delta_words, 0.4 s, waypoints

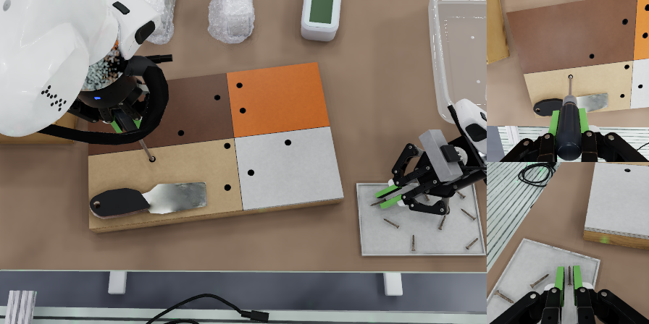R 226 830 229, -74 62 -26, -33 0 95, 14. L -188 654 300, 0 100 -1, 100 0 9, 27. Camera 856, -3 94 34, 100 3 0

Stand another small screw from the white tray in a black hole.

R left 1 down 8 away 1 tipaway 0 close 1 L down 5 tipaway 1 cw 20 tipleft 1 close 27
